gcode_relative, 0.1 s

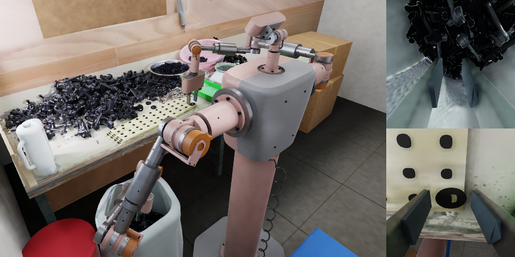R 512 -77 37, 9 2 -100, 11 -99 -1, 46. L 282 453 -283, 5 20 -98, -91 -40 -13, 22. Camera -487 752 740, 63 -53 -56, -64 -77 0

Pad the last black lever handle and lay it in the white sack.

T1 G91 G1 X0.0 Y0.0 Z0.0 A0.0 B0.0 C0.0 S45.6
T2 G91 G1 X-6.7 Y-1.7 Z17.6 A-1.8 B3.0 C2.0 S45.2
